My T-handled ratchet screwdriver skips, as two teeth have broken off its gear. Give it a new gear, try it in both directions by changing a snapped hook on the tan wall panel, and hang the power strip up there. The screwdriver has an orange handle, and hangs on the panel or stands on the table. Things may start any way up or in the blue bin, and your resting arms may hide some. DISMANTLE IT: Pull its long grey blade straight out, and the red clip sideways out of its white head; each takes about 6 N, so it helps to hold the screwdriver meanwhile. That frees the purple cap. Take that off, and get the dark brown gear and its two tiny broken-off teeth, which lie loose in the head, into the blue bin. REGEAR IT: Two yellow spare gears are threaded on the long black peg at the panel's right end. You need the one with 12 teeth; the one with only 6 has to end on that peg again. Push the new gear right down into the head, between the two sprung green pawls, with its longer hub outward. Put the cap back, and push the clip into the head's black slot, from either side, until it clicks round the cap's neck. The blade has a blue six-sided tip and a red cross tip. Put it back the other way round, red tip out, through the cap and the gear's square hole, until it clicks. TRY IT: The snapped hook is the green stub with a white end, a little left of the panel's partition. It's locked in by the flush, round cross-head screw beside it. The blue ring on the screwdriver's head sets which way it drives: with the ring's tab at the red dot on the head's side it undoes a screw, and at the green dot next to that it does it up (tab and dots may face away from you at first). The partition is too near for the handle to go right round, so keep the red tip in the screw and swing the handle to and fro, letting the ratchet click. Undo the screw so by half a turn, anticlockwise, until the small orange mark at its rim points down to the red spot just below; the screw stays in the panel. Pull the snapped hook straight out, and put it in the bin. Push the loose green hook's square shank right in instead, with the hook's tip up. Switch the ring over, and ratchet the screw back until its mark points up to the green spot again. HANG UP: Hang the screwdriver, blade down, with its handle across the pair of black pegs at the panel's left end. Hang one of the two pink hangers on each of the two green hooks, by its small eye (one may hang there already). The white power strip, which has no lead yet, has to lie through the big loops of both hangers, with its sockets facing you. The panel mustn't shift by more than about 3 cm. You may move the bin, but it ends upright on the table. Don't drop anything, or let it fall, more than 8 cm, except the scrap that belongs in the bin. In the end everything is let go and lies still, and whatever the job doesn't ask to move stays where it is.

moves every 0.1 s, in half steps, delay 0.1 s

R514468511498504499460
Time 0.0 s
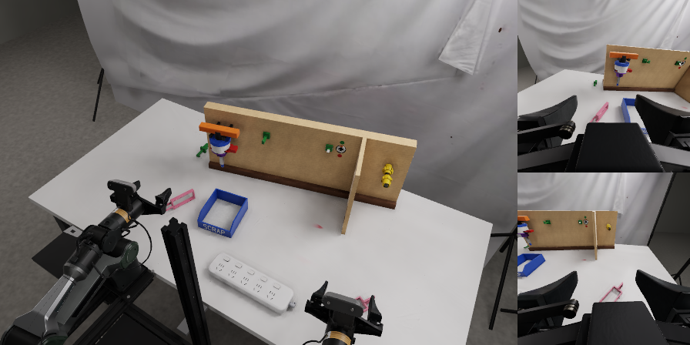C544 R552707367535525590594498465100 L425703449538519591593492463100

R528436524497508498460
R546398548498512496460
R558378567501512494475
R563386589501510494488
R567398603500506493500
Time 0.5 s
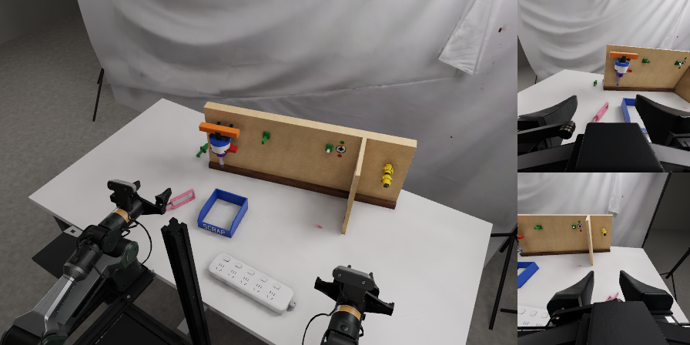C544 R560692377540530587591497459041 L425703449538519591593492463100

R566422616500504493500
R568436624499502495500
R566458631499500497500
R564474634499498497500
R561494635500494500500
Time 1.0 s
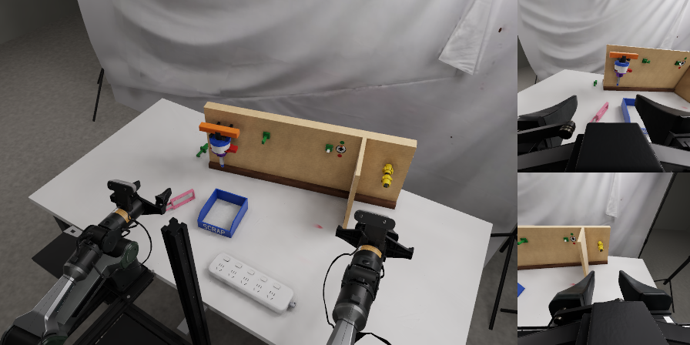C544 R573683403541534585591495459041 L425703449538519591593492463100

R561514635497492501500
R557526630499490502500
R555538626498488503500
R549556620499486506500
R542566616498486508500
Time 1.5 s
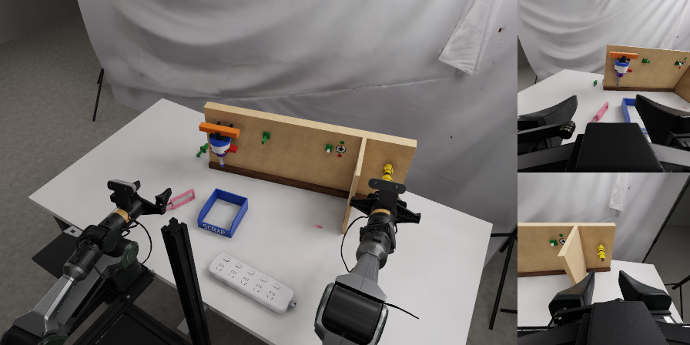C544 R585692429535540585593496463041 L425703449538519591593492463100

R535572600498488508500
R531570588498488508500
R519542554501492503500
R510512527
R504492512
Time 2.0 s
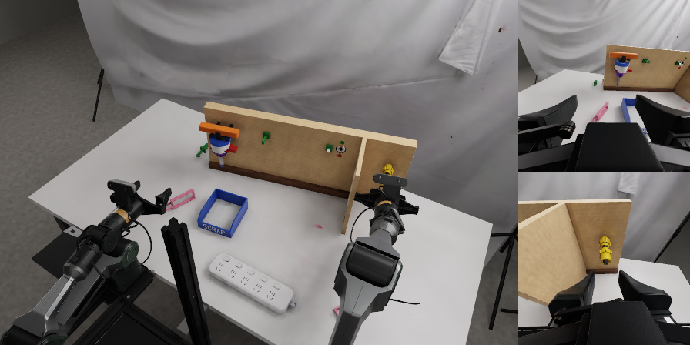C544 R590707443528545585595500469041 L425703449538519591593492463100

R505484508
R505486508
R504488505
R504490505
R503494502
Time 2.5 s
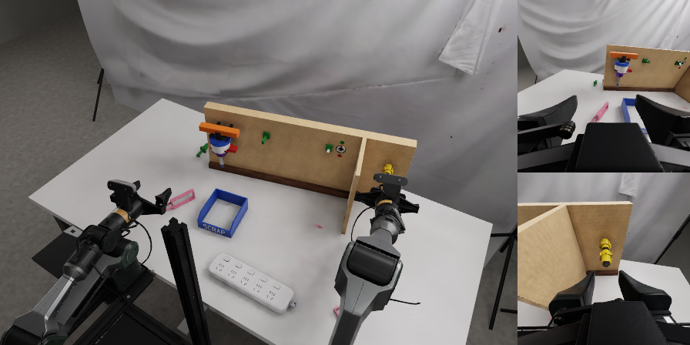C544 R590706444528543586595500469041 L425703449538519591593492463100

hold
hold
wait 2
R505506519
R511510539
R513518552
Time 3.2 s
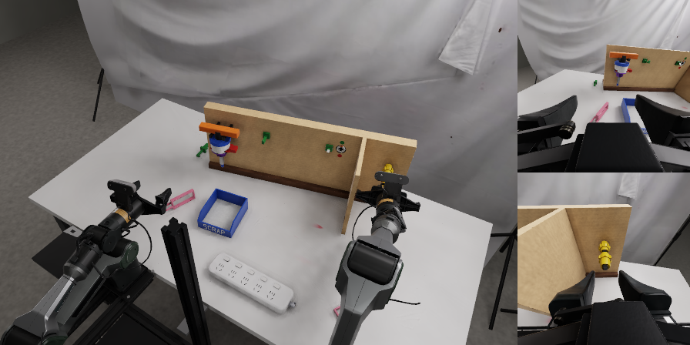C544 R592705447528542586595500469041 L425703449538519591593492463100

R514524555
R507522535
R501514514
R498508503
R497504501
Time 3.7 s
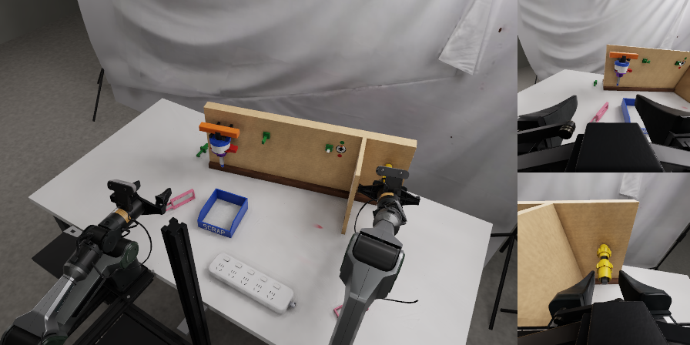C544 R595709454528542586595500470041 L425703449538519591593492463100

R496504500
R496504500
R497504498
hold
hold
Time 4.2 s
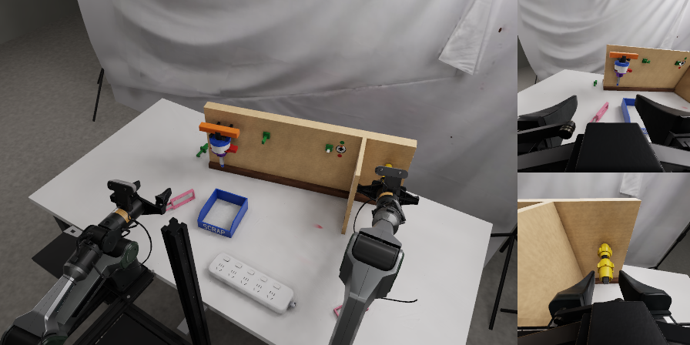C544 R594709454528543586595499469041 L425703449538519591593492463100

hold
R500500500502500501460
R500500500502500501460
R500500500500498500476
R500500500500498500480
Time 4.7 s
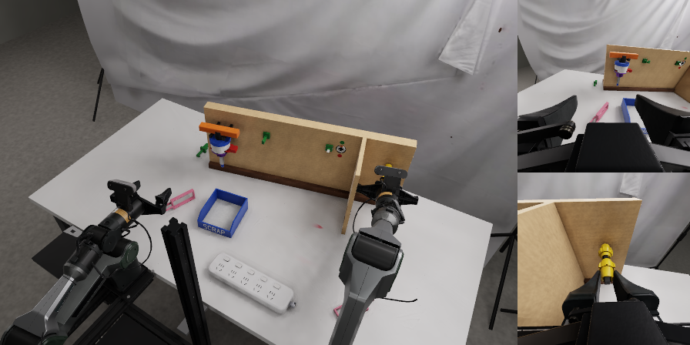C544 R594709454528543586595500469022 L425703449538519591593492463100

R500500500500498500480
R500500500501498498480
hold
hold
hold
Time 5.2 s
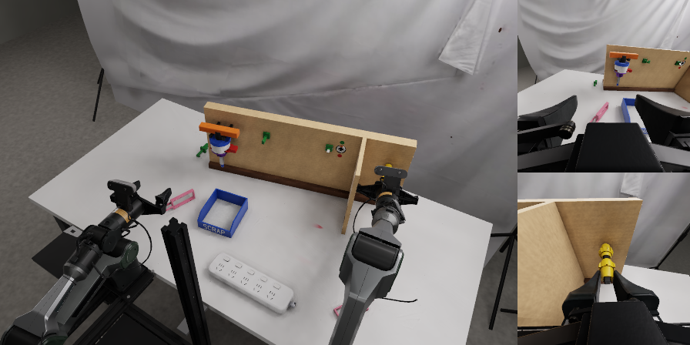C544 R594709454527543586595499470022 L425703449538519591593492463100

hold
hold
hold
R495500481
R489502463
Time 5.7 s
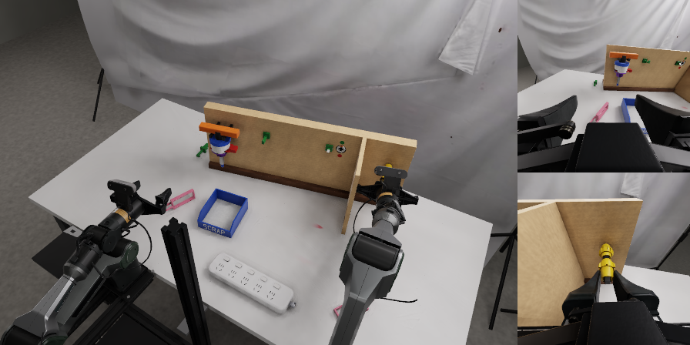C544 R593709454527542587596500471022 L425703449538519591593492463100

R486502450
R484502446
R485502444
R485502444
R490502462
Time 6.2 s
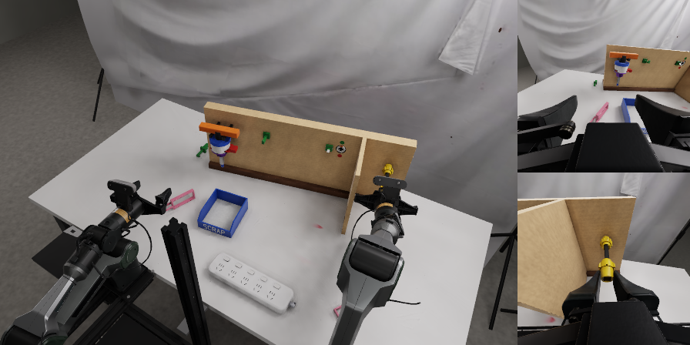C544 R590709443526542587596500471022 L425703449538519591593492463100

R495500481
R502498469500510507490
R506496448501516514490
R526508448500532528490
R545518460498544538490
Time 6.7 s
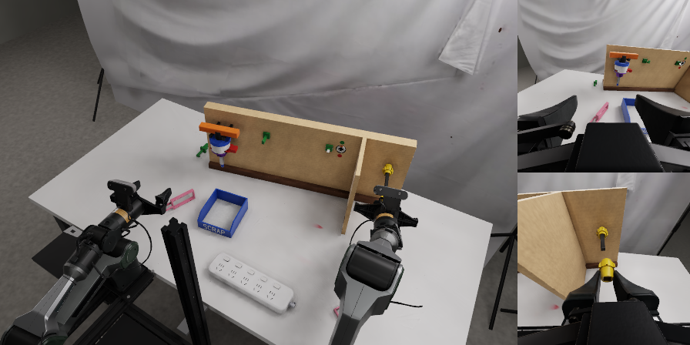C544 R590711436529545585594504466022 L425703449538519591593492463100

R553528466497552547490
R553530469497554552490
R550532472499554553490
R544536473499552553490
R534538471501552552490
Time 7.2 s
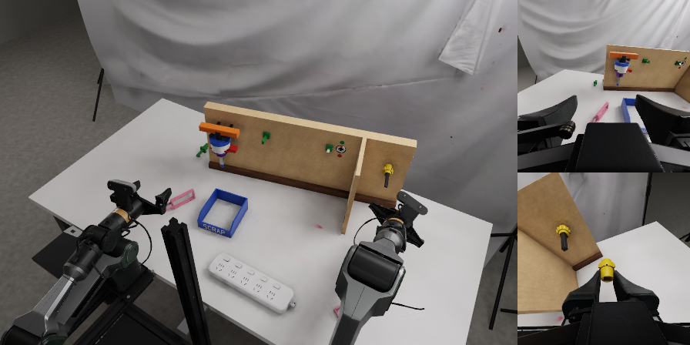C544 R600718429541559569566533433022 L425703449538519591593492463100

R526538472501552552490
R519538472500552554490
R514538473500552554490
R507538474500552554490
R498538476499552556490
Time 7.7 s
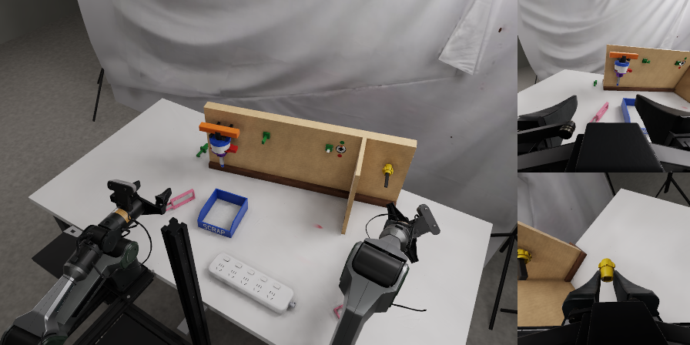C544 R603726423540574555522550416022 L425703449538519591593492463100

R490536478499550556490
R485534479499550556490
R476530481501550557490
R473528484501550557490
R466524487500548558490
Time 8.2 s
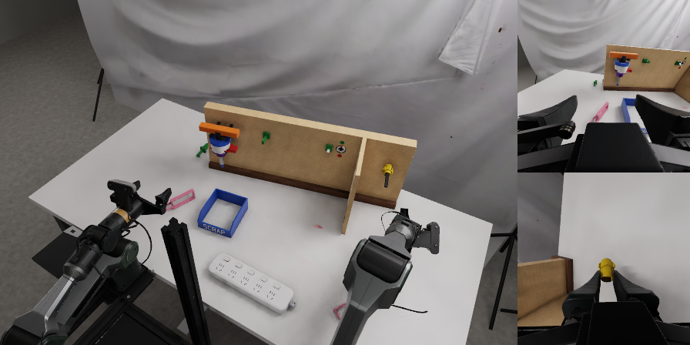C544 R600733419527586543472549418022 L425703449538519591593492463100

R461522491498548557490
R454516496497546559490
R450512498496546561490
R444506499498544562490
R441502502497544563490
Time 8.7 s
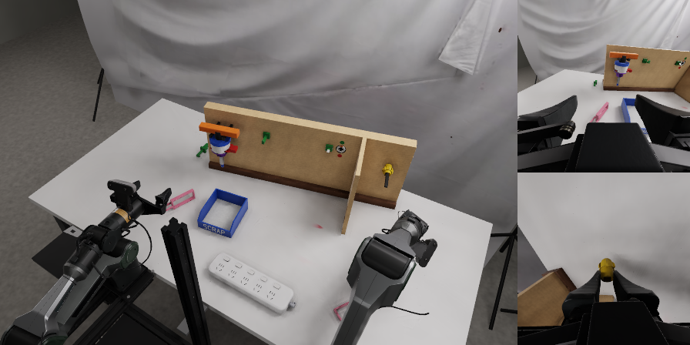C544 R592736418505593537431530434022 L425703449538519591593492463100

R440502506496540561490
R441500509495536560490
R456520507495524544490
R470540503497516528490
R481544500497506517490
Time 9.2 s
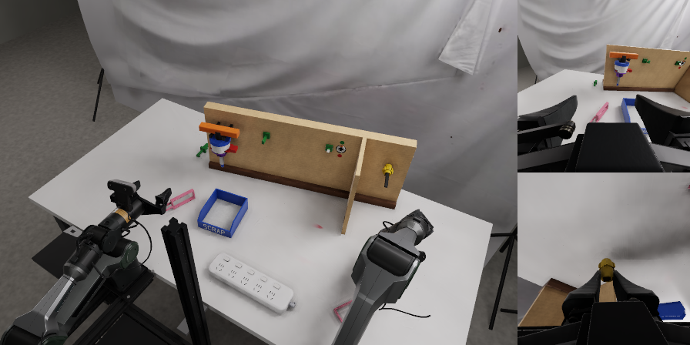C544 R584739420484591538412503453022 L425703449538519591593492463100

R486540496497502510490
R492526498
R493512496
R493506496
R491504495
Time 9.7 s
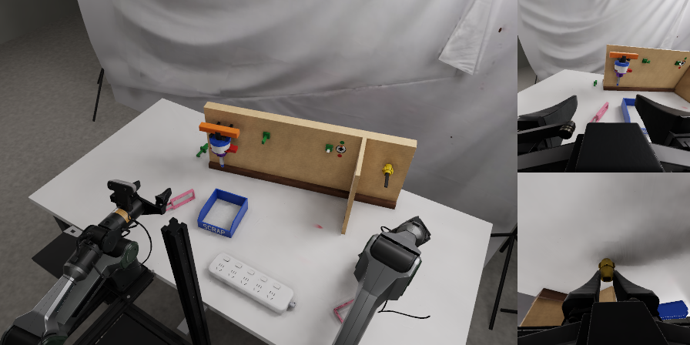C544 R583744420481591537411501454022 L425703449538519591593492463100

R491504495
R491504495
R493504496
R493502496
R495502497
R497502498
R497502498
R497502498
R497502498
R497502498
R497502498
R497502498
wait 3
R497502498500500500519
R498502499500500500519
R498502499500500500515
R504494505
R506494506
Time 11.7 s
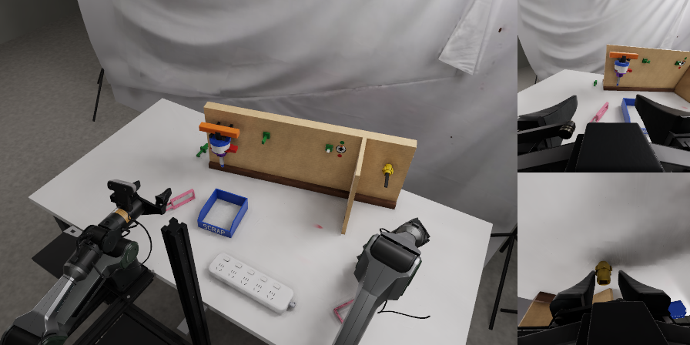C544 R582745419480591536411499454040 L425703449538519591593492463100

R506494506
R506494506
R510468495
R515442483
R522416471
R526404464
R537404466509484489511
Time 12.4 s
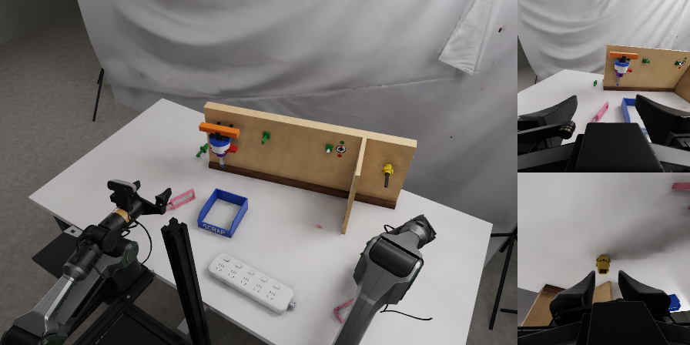C544 R584734416480590537411499454040 L425703449538519591593492463100

R545408471517468483511
R551420481526452472505
R551426489532446466500
R543436507535442461500
R537440520536442459500
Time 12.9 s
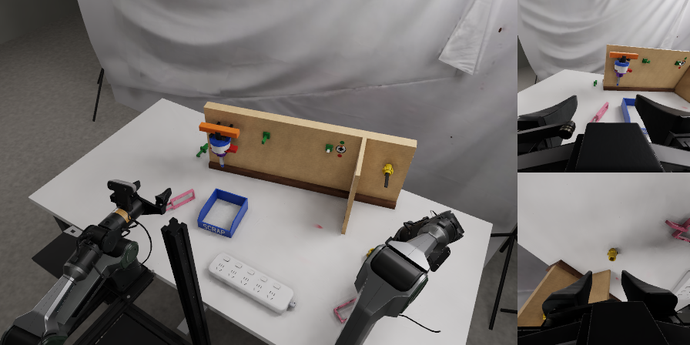C544 R593720413482587547429521432050 L425703449538519591593492463100

R529446534536444456500
R524452542537444454500
R521458550536446452500
R521460555535448449500
R523464558535452446500
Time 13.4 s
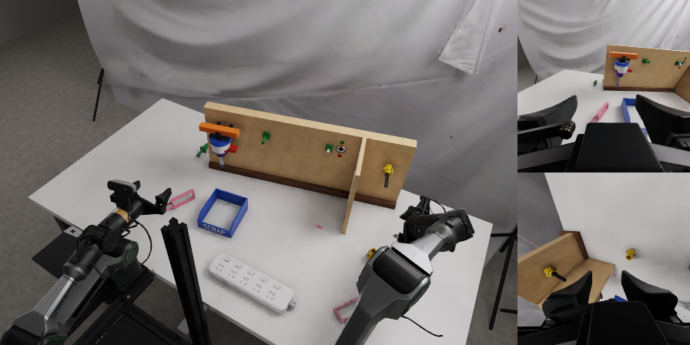C544 R596712420484578560471555421050 L425703449538519591593492463100

R523464558533454445500
R520464561532456442500
R519462562532456440500
R518464564531458437500
R515466568531460437500
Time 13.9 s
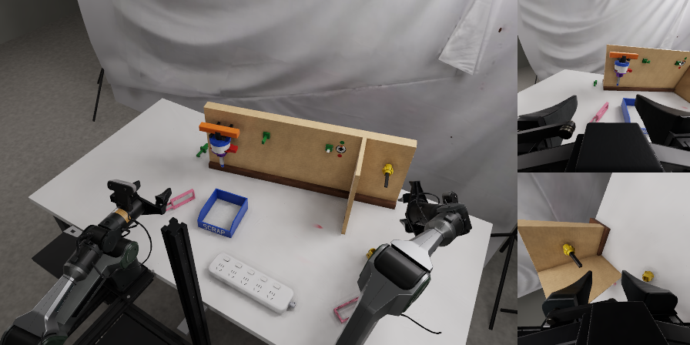C544 R599706431489568572520573434050 L425703449538519591593492463100

R512470573530462434500
R510472576530462434500
R503478584528464433500
R498482590528466433500
R492488586524474437500
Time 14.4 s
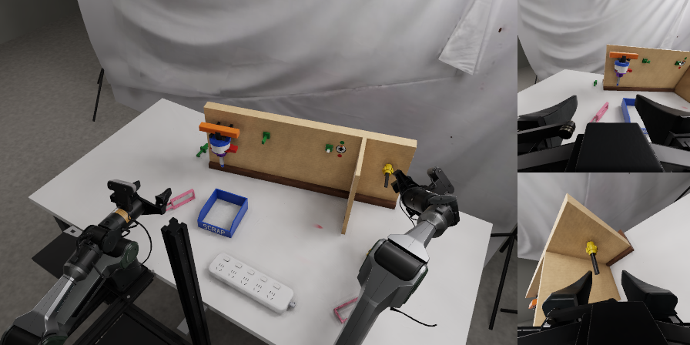C544 R599704447493557582565565461050 L425703449538519591593492463100

R489494580520478444500
R497494552513488463500
R505490526508496479500
R508488510505502491500
R514488504504504493500
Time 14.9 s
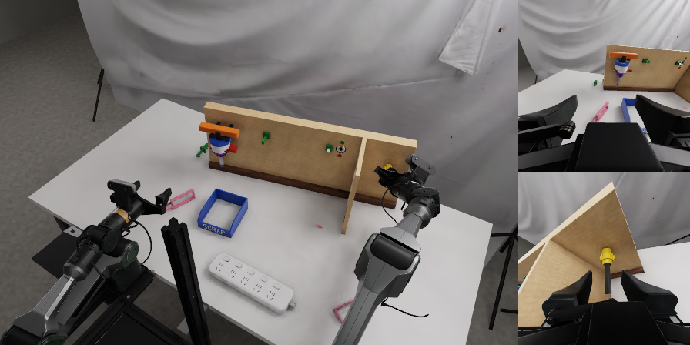C544 R596705457495552585582551474050 L425703449538519591593492463100

R511488504503502495500
R510490503
R508490502
R506496501
R504498500
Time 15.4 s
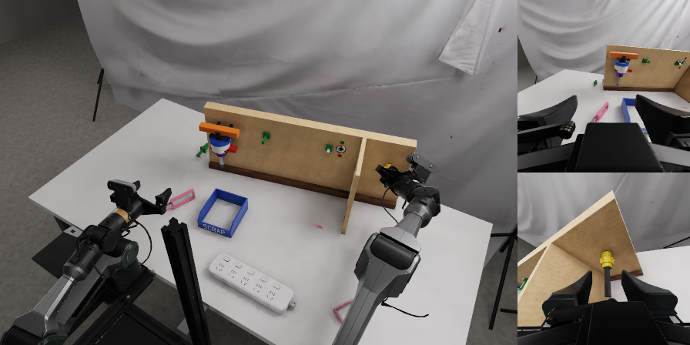C544 R597703457497550586582550474050 L425703449538519591593492463100

hold
hold
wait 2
R501514517
R501524538
R498532550
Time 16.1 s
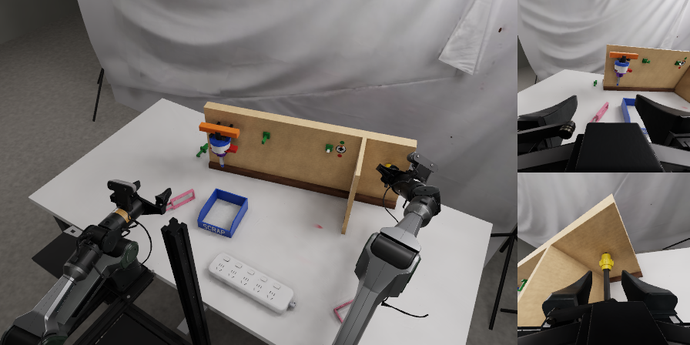C544 R598704459498550587583550474050 L425703449538519591593492463100

R492536556
R490522540
R490510520
R493500508
R495496504
